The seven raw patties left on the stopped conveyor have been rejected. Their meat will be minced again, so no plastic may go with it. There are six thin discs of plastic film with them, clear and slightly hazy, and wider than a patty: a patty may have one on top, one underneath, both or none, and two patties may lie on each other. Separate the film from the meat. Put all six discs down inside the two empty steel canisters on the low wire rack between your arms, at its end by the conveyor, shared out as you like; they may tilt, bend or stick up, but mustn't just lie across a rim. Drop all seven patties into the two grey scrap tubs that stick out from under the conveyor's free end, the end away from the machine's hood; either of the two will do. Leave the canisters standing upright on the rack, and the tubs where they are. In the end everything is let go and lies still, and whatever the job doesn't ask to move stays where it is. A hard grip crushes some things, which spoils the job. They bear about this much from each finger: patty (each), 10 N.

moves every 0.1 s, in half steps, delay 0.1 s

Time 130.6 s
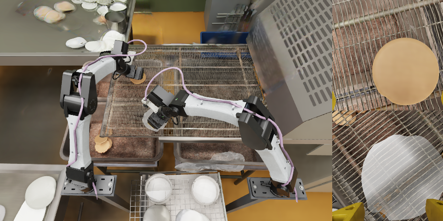C557 R480694365459587528557500582053 L443695433513586549597499476093

R497502503500500500495
R496502505500500500495
R497502503500500500495
R497502501500500500495
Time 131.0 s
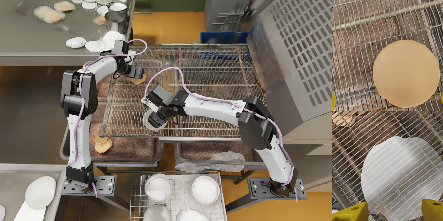C557 R480694365459587528557500582046 L443695433512586550597499477093

R499502502500500500495
R499502502500500500495
R499500502500500500495
R500500500
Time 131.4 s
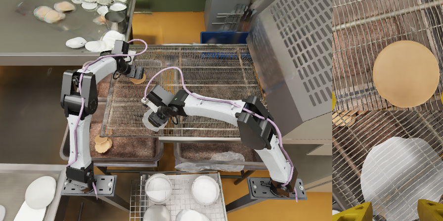C557 R480694366459587528557500582040 L443695433512586550597499477093

hold
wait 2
R492510494 L507510503
R483518490 L515522507
R459538479 L526538511
